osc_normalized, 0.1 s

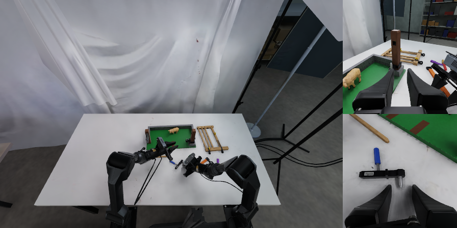R 292 -54 16, 49 49 -72, 71 -70 1, 34. L 368 22 138, 45 -88 -17, -89 -45 0, 23. Camera -99 50 967, 66 -1 -75, -2 -100 -1

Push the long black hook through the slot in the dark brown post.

[0.006, 0.005, -0.009, -0.004, -0.001, 0.001, 0.33, 0.000, 0.000, 0.000, 0.000, 0.000, 0.000, 0.55]
